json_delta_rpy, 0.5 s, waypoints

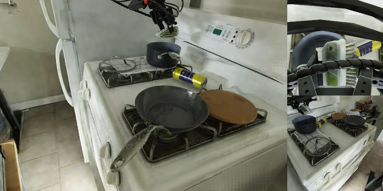R 796 226 201, 42 -23 -88, -16 -97 17, 66. Camera 234 -362 354, 51 68 -53, 81 -58 4

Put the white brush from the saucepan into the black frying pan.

{"arm": {"position": {"x": -144.7, "y": -180.1, "z": 22.0}, "rotation": {"roll": -0.8, "pitch": 5.1, "yaw": 0.8}, "grip": 0.29}}
